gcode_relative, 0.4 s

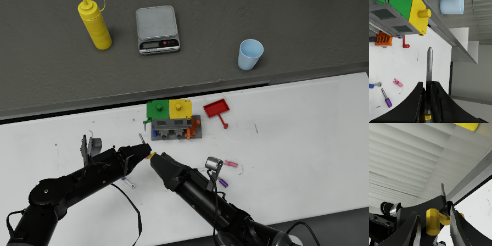R 300 38 254, 77 64 -4, 19 -28 -94, 27. L 331 74 241, 45 -79 -41, 5 -44 90, 4. Camera 161 1 794, 38 -5 -92, -14 -99 0

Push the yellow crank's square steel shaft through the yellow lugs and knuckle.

T1 G91 G1 X3.6 Y3.3 Z-0.3 A0.0 B0.0 C0.0 S25.9
T2 G91 G1 X0.0 Y0.0 Z0.0 A0.0 B0.0 C0.0 S0.0
